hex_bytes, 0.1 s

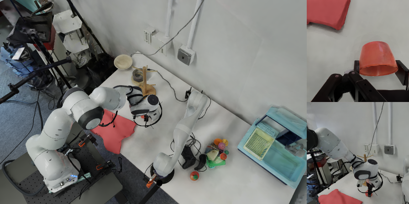R -44 1429 618, -14 98 13, 17 -11 98, 59. Camera 1484, 1 89 45, 100 -1 0

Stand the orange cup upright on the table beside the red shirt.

8017FD7F88256AF7FDC8C
